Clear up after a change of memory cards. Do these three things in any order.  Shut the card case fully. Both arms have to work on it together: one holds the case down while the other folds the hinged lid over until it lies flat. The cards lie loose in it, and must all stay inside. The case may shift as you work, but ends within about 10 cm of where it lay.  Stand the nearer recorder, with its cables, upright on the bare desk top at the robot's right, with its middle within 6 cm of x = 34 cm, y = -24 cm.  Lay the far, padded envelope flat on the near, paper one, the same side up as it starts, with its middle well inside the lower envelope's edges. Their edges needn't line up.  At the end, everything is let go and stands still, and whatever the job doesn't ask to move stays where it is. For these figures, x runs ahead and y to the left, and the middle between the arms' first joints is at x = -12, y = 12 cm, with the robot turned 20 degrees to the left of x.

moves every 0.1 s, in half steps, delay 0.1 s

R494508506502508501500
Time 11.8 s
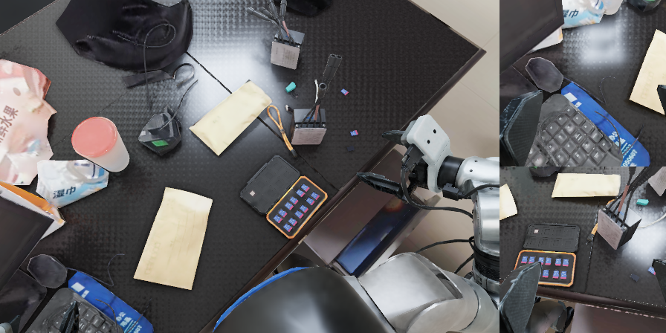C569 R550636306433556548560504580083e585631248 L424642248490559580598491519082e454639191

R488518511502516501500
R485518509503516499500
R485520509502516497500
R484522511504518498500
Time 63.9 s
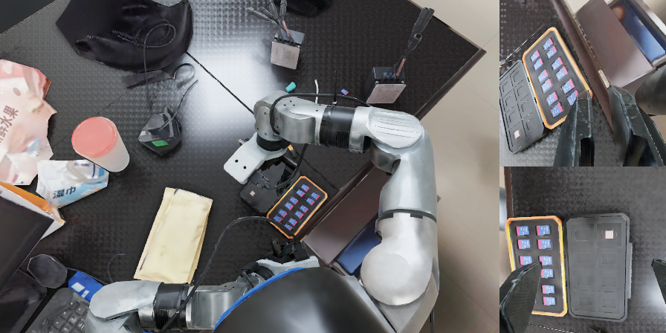C569 R506666304489593465429518568082e550609300 L523670274556563554529546416011e454631246

L493502519503494502500
L490504520502494504500
L491504518502494501500
L491504518501494503500
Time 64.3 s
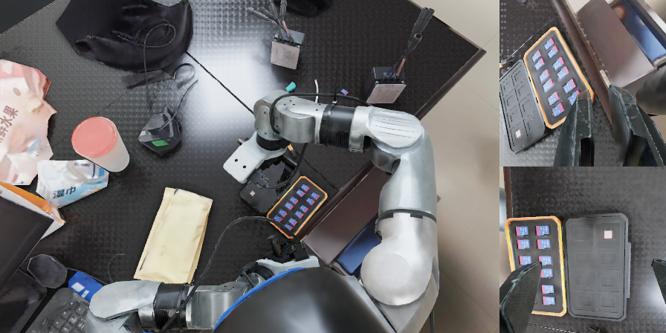C569 R506666304489593465429518569082e550609300 L523670274555563554529546416011e454631246

L494504517501494503500
L492504516502494504500
L492504516501494503500
L491504518501494503500
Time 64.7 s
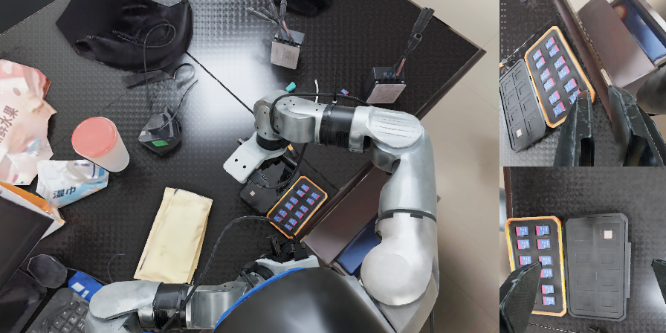C569 R506666304489593465429518569082e550609300 L523670274555563555530546416011e454631246

L492504516
L492504516
R500510500 L495512526501494503500
R498522499501496498500 L499520535501494503500
R498530499501494498500 L500526540501494503500
R501524498501494498500 L496518536503494502500
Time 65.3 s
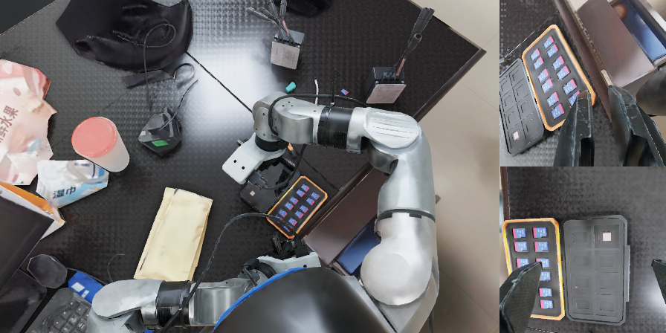C569 R505669303490593464429518568082e549610300 L524672276555564554530545416011e455632246

R503524502504494498500 L496520533503494502500
R502530501504494498500 L497524534503494502500
R502530501502494497500 L497524534502494504500
R503528502 L493524529502494504500
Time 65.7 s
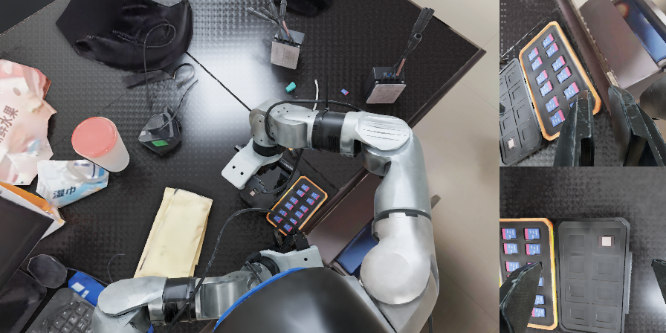C569 R505673303491593465427518566082e547613299 L525675279555564554531545416011e456633246

R503528502 L489524524503494502500
R504530500 L487526520503494502500
R504532500 L488526519503496502500
R508524498 L490522515504496505500
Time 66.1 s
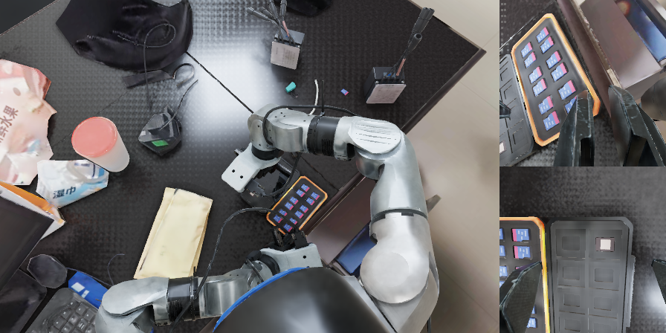C569 R505677304492593465427518566082e546615299 L524679280555564555531545416011e457634246

R509516496 L492516512504496505500
R515508491 L491514511502494504500
R524506485 L489516510501494506500
R528506478 L484516514500496504500
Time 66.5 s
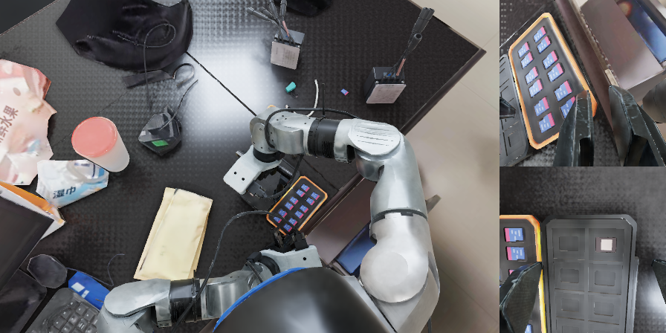C569 R506678303491594466427517566082e547615299 L525680279555562556532546417012e457635245

R528504475 L475516520500496507500
R519504481 L478514519501496506500
R515502484 L476516523500494507500
R516502482 L468516527502494508500
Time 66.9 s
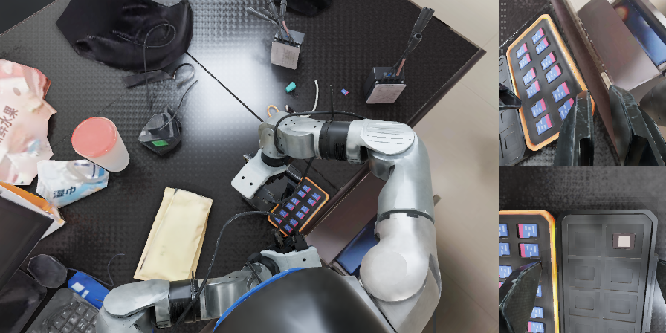C569 R509678302490594468427516567082e551614299 L526680279558561554531545416012e456635245

R516500482 L468516527501492510500
R514500483495498497500 L468516527502492511500
R511500483493498496500 L468516527504490512500
R511498483493498496500 L469516526504490512500
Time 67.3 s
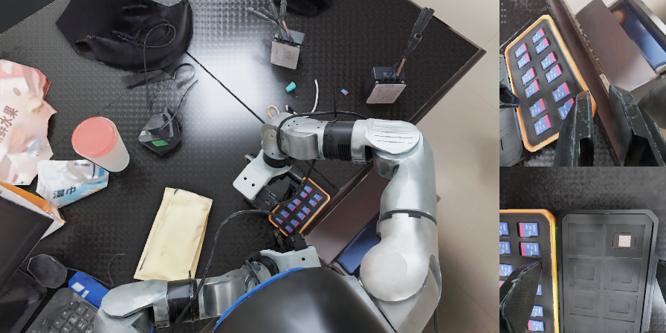C569 R509677302490595469427514567082e552613299 L526680279559561553531544415012e456634245

R511492483493496496500 L468516527504490512500
R509488482492496497500 L468516527504490512500
R509486482492496497500 L468516527504490512500
R509486482492498497500 L468516527504490512500
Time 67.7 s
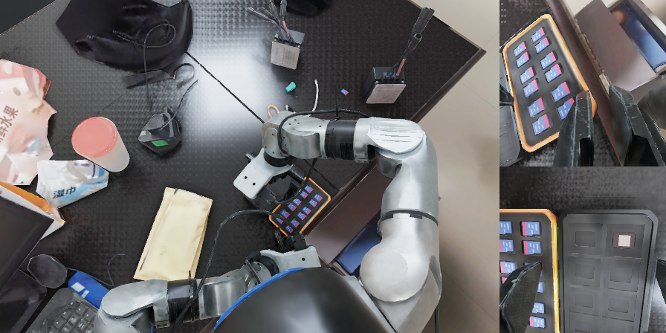C569 R510675302490595469427514567082e552612299 L526680279559561553531544415012e456634245

R509488482493496496500 L468516527504490512500
R509490482493496496500 L468516527504490512500
R508490484493496496500 L473516520501492510500
R508490484493498496500 L477514514499494509500
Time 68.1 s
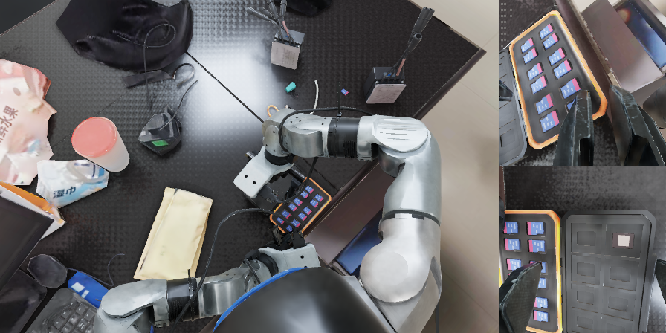C569 R510673302490595469427514567082e553611299 L525680281558560555532546417012e456634245

R509492482493498496500 L481514511499494509500
R509492482492498497500 L479514510499494509500
R509492482492496497500 L479514510499494509500
R509492482492496497500 L479512510499494509500
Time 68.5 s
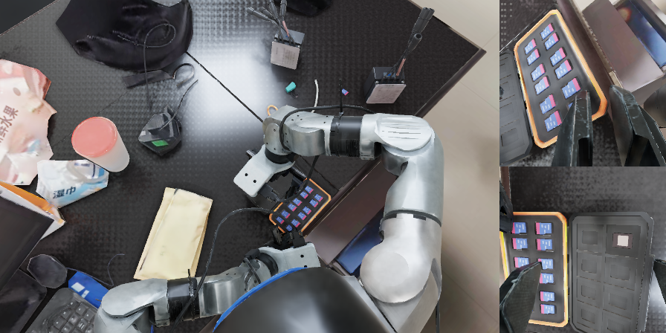C569 R510671301490595469428514568082e554610299 L525680281558560555532546417012e456634245

R509492482493496496500 L479512510499494509500
R509490482493496496500 L479514510499494509500
R509490482495496497500 L479512510500494507500
R509494482494498498500 L479512510500494507500
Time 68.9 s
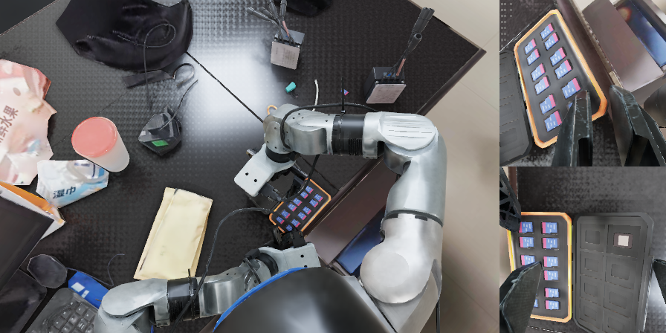C569 R510669301490595469427515567082e554609299 L525680281558560555531546417012e456634245

R508498484494498498500 L479514510498494506500
R507502485492498497500 L479514510497494508500
R507504485493498496500 L479512510499494509500
R507504485495498497500 L479514510499494509500
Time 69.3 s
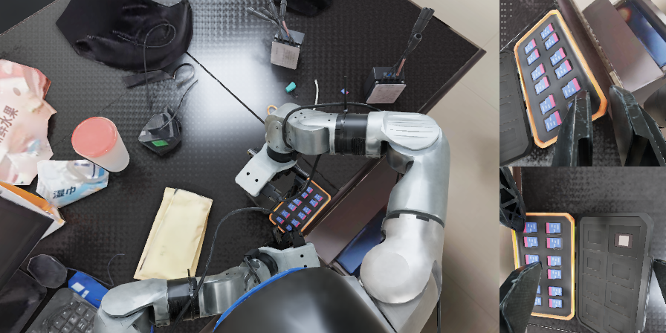C569 R511668300490594469427515567082e555608298 L525680281558560555532546417012e456634245

R507504485495496497500 L479512510499494509500
R507504485495496497500 L479512510500494507500
R507504485493496496500 L480512509499494509500
R507504485493496496500 L480512509499494509500
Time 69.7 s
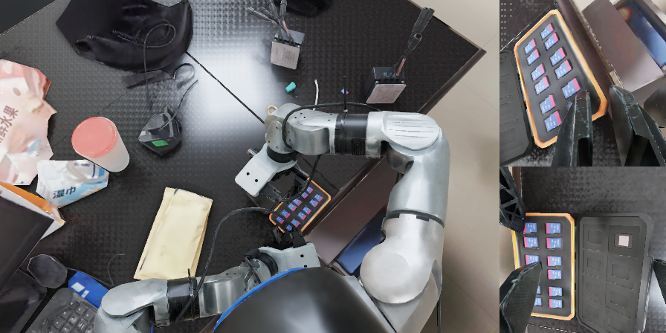C569 R511668300490595469428515567082e555608299 L525680281558560555532546417012e456634245

R507504485493496496500 L480514509499494509500
R507504485495496497500 L479512510498496506500
R507504485495496497500 L479512510498496506500
R506504487495498497500 L480512509498494506500
